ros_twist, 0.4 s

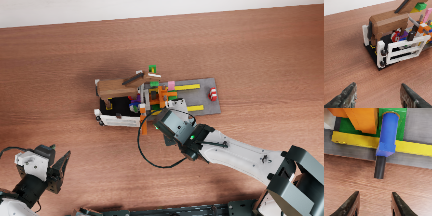R 280 -11 70, 49 8 -87, 17 -99 0, 30. L 190 306 217, 80 -39 -45, -44 -90 1, 40. Camera 49 61 910, 33 -4 -94, -8 -100 1

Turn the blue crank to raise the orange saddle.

right_twist: {linear: {x: -0.004, y: 0.020, z: -0.018}, angular: {x: 0.06, y: -0.08, z: -0.13}}
right_gripper: {position: 0.031}
left_twist: {linear: {x: 0.000, y: 0.000, z: 0.000}, angular: {x: 0.00, y: 0.00, z: 0.00}}
left_gripper: {position: 0.040}
